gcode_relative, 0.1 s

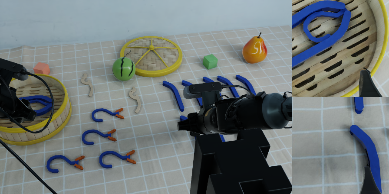R 349 -138 60, 59 -1 -81, 0 -100 1, 35. L 403 285 115, 39 -30 -87, -56 -83 3, 28. Camera -111 76 647, 70 -11 -71, -16 -99 0

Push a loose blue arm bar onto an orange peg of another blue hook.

T1 G91 G1 X0.0 Y0.0 Z0.0 A0.0 B0.0 C0.0 S34.8
T2 G91 G1 X-16.4 Y-6.3 Z-15.1 A0.5 B0.1 C-0.6 S28.4
